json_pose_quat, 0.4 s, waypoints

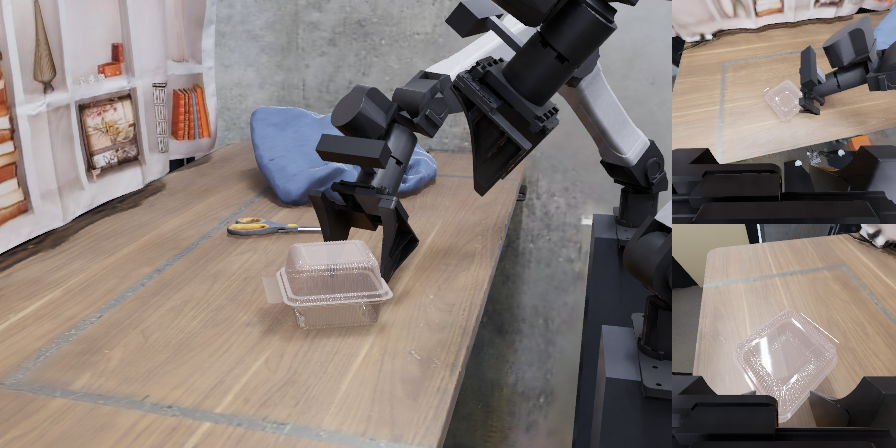R 379 184 38, 20 67 -71, 96 -28 1, 74. L 201 292 206, 63 -13 -77, -20 -98 1, 74. Camera 139 1160 419, 26 -92 -30, -96 -27 -1
{"right": {"position": [0.379, 0.184, 0.038], "rotation": [0.225, -0.739, -0.557, -0.304], "gripper": 0.074}, "left": {"position": [0.201, 0.292, 0.206], "rotation": [0.038, 0.936, -0.092, 0.338], "gripper": 0.074}}

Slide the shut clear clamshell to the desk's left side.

{"right": {"position": [0.373, 0.207, 0.031], "rotation": [0.228, -0.744, -0.553, -0.297]}, "left": {"rotation": [0.036, 0.936, -0.093, 0.338]}}
